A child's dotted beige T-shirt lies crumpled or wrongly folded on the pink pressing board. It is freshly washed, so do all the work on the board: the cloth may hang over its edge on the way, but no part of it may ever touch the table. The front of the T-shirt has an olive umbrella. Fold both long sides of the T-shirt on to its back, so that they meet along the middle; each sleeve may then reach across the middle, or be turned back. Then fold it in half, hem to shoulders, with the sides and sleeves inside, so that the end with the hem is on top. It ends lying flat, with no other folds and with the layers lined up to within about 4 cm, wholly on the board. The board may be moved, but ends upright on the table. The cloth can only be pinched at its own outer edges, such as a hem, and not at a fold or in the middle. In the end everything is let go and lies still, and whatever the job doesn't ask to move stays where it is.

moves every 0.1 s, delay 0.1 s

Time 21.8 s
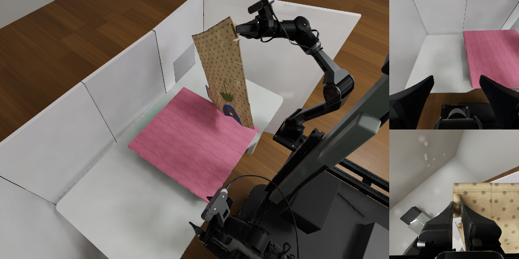C559 R533627420406483471469571563011 L505716295437563545559502581100

hold
hold
hold
hold
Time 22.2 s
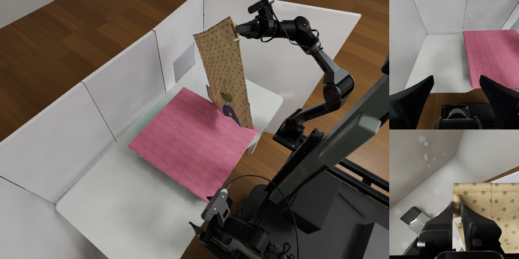C559 R533627420406483471468571563011 L505716295437563545559502581100

hold
hold
hold
hold
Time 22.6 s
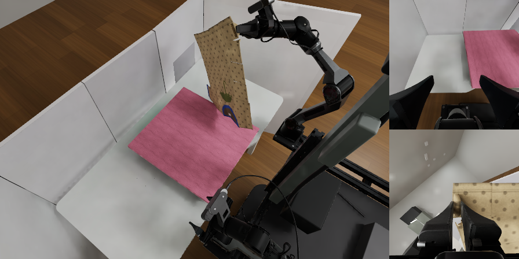C559 R533626419406483471468571563011 L505716295437563545559502581100

hold
hold
hold
hold
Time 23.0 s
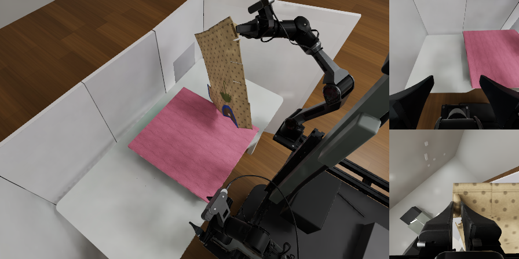C559 R533626419406483471468571563011 L505716295437563545559502581100

hold
hold
hold
hold
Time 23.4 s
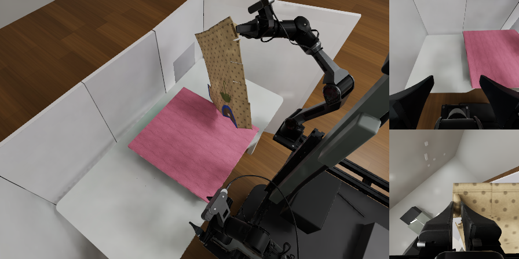C559 R533626419406483471468571563011 L505716295437563545559502581100

hold
hold
hold
hold
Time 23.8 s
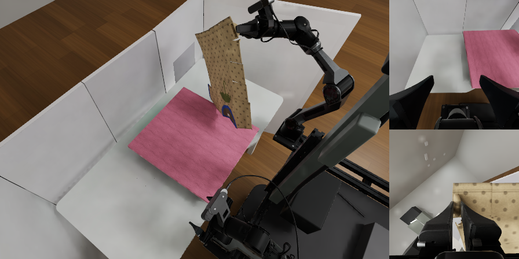C559 R533627419406483471468571563011 L505716295437563545559502581100

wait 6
R496502495501498499490
R491504491501496499490
R481511482502492498490
R472517476503489497490
R464528472504489495490
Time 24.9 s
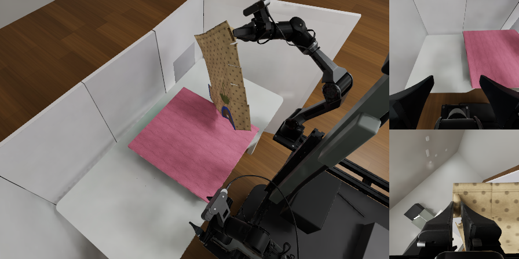C559 R528629413409485462463571560011 L505716295437563545559502581100

R460536469505490494490
R460544469505493493490
R461551470504495492490
R461555472504498492490
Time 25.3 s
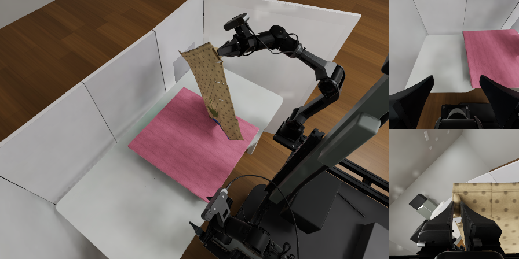C559 R514644399414494449461571558011 L505716295437563545559502581100

R462556472504500492490
R462555472505501492490
R462554471506502493490
R463553471506502493490
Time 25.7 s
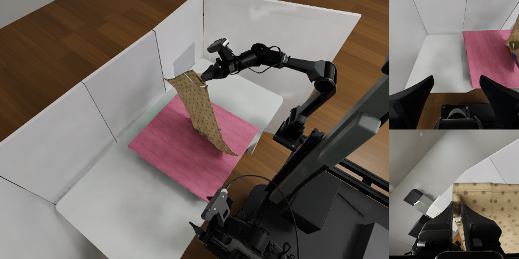C559 R502660389415503448465571561011 L505716295437563545559502581100

R463553471506502493490
R463553471506502492490
R464553471507503492490
R464551470507502493490
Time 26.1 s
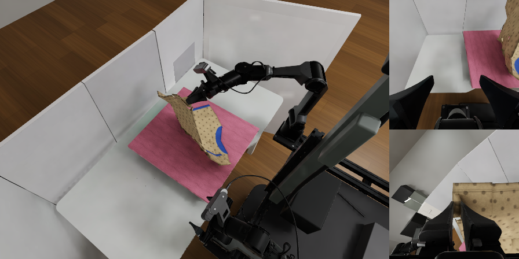C559 R490679378415515449473570566011 L505716295437563545559502581100

R464548470508502494490
R465548471507501494490
R466549472507501495490
R467550472507500495490
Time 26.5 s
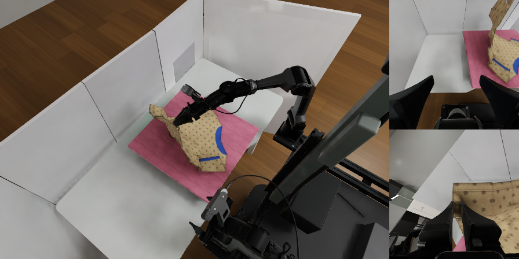C559 R478697367417526451478566572011 L505716295437563545559502581100

R467551472508499496490
R468550473507498496490
R469549474506498496490
R471545476505497496490
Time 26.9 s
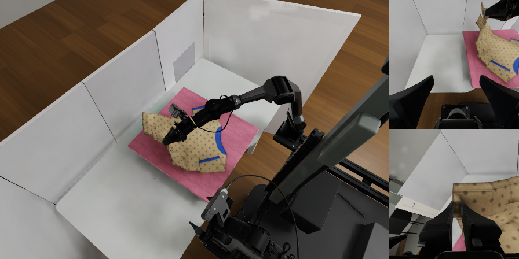C559 R467715356420534451480563575011 L505716295437563545559502581100

R473543478505496496490
R476540480504495496490
R478538481503495495490
R481534482502495495490
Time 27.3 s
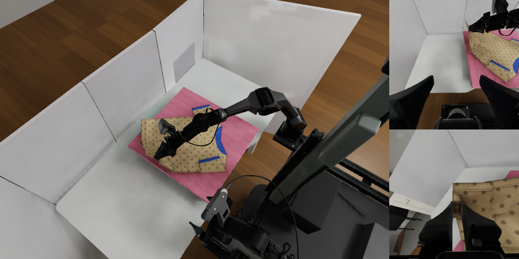C559 R457730349424540448480561577011 L505716295437563545559502581100

R484530482502495495490
R489521487502495497490
R493514491501496498490
R497506495
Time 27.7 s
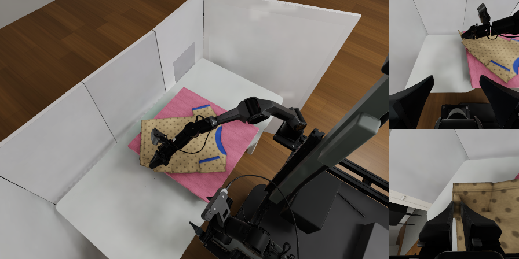C559 R453740344429544445478561576011 L505716295437563545559502581100

R499500498
R501497500
R501497500
R501497500
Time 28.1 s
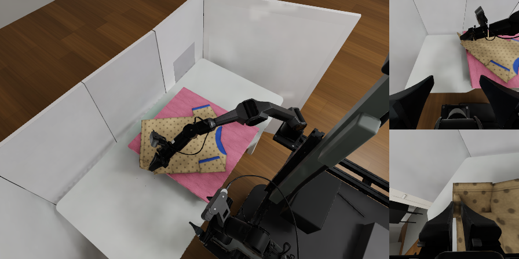C559 R453741343430544444478562576011 L505716295437563545559502581100

R501497501
R501497501
R501497500
R501497500
R500497500
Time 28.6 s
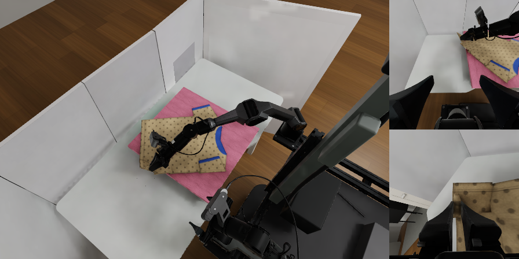C559 R453741343430544444478561576011 L505716295437563545559502581100

R500497500
R500498500
R500498500
hold
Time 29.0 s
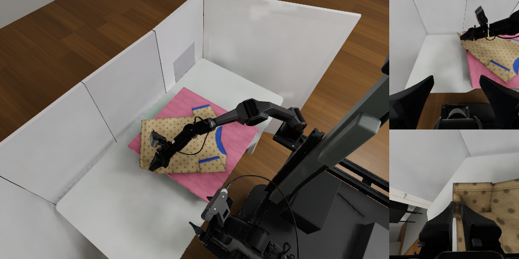C559 R453740343430544444478561576011 L505716295437563545559502581100

hold
hold
hold
R499504500504501498490
R498508500508501497490
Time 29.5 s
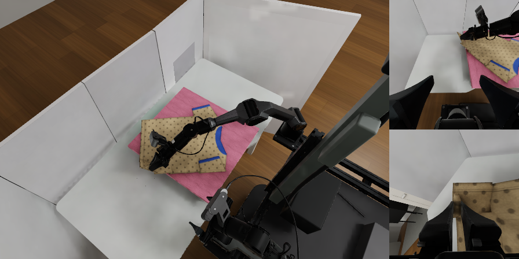C559 R453740343430545444478561576011 L505716295437563545559502581100

R496516500517502495490
R495527499524502493490
R496532499524503492490
R497533501522503492490
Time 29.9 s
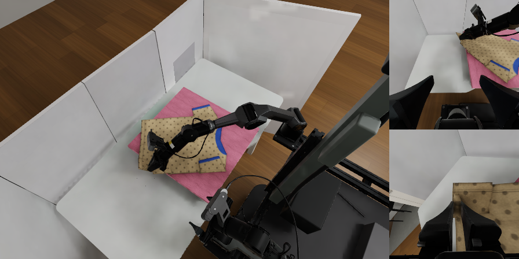C559 R451743343432559456481543588011 L505716295437563545559502581100

R498525502514503494515
R500519503508503496515
R500514504503502497529
R499508502501501499520
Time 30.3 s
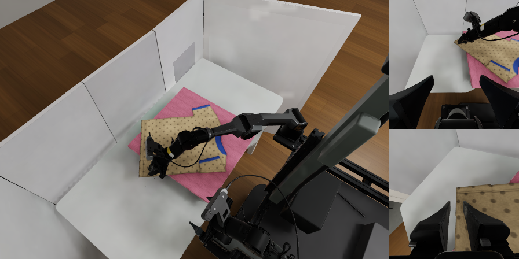C559 R451748343435567465484533593034 L505716295437563545559502581100

R499500501500501500509
R500495501
R512487502503500499500
R525479502506499498500
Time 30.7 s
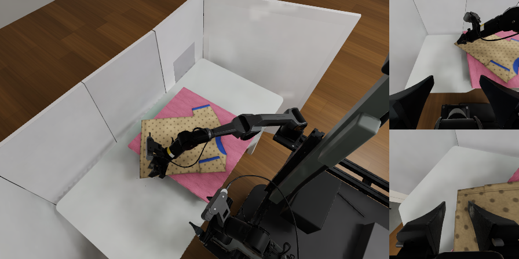C559 R453749343436569467486532594043 L505716295437563545559502581100

R544476506510498496496
R557477507513497495500
R567487511514496493495
R571495515514496492500
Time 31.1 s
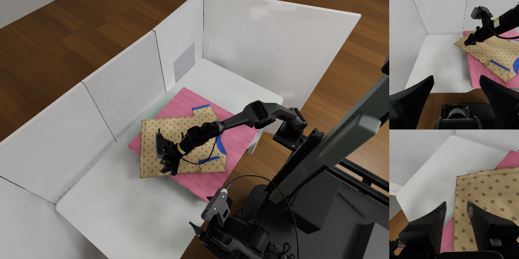C559 R475741347445580476484518597038 L505716295437563545559502581100

R571502519513496493500
R570506522512496493500
R566507523510496494500
R562508522509496495500
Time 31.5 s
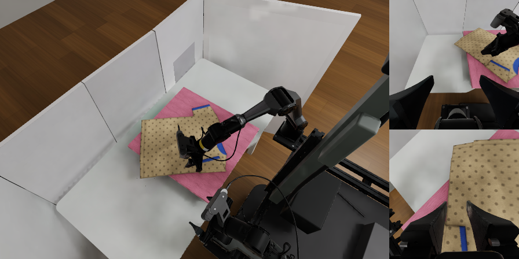C559 R500743355454588486480506598037 L505716295437563545559502581100

R547507517507497497500
R533506512505498498500
R516503505
R505501501
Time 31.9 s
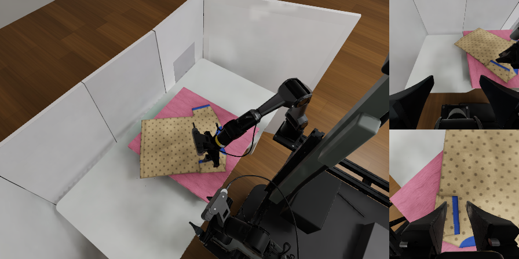C559 R511744359458590490478501598037 L505716295437563545559502581100

hold
hold
hold
R499507499
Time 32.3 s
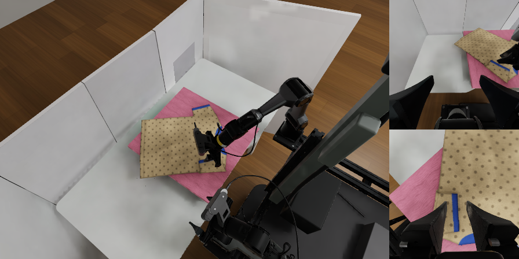C559 R511744359458590490478501598037 L505716295437563545559502581100

R499515499
R500522499
R500527499
R500526500
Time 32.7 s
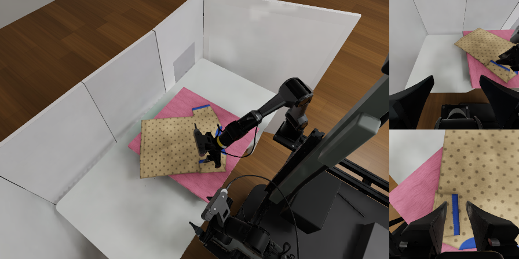C559 R510748359456589489478501598037 L505716295437563545559502581100

R500522500
R500514500
R500509500
R500507500501500499463
